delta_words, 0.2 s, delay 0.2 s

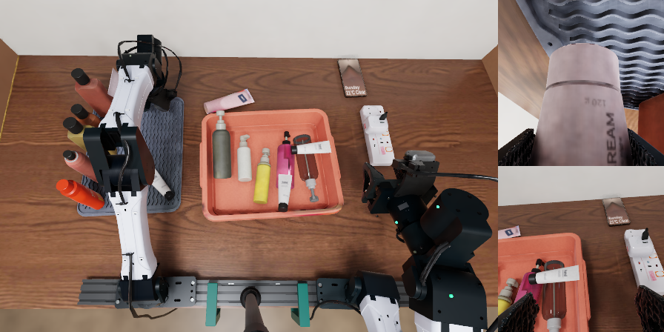R 277 510 193, -6 42 91, 100 5 4, 64. L -345 706 491, -60 77 20, -10 18 -98, 55. Camera 802, 1 93 36, 100 -2 0

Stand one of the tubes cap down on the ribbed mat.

R right 0 tipaway 0 open 1 L left 13 down 23 away 2 tipnear 9 cw 7 tipleft 9 close 41
